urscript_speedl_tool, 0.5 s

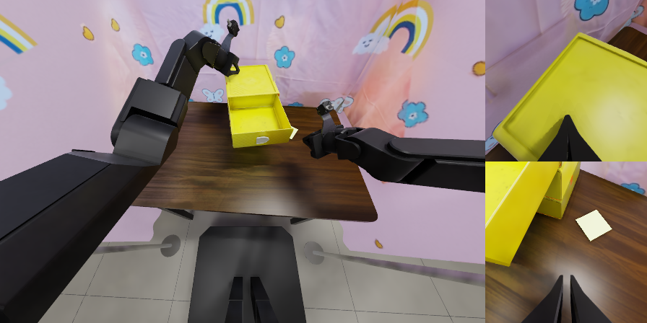R 215 356 291, -26 71 66, 91 -5 41, 7. L -21 279 573, 58 63 51, 66 1 -75, 0. Base. Camera 512, 0 86 50, 100 0 0

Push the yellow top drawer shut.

speedl(in_tool([0.041, -0.123, -0.043, -0.05, 0.35, 0.13]), a=5) # right
rq_move(255) # right
speedl(in_tool([0.000, 0.000, 0.000, 0.00, 0.00, 0.00]), a=5) # left
rq_move(255) # left
set_base([0.000, 0.000, 0.000])
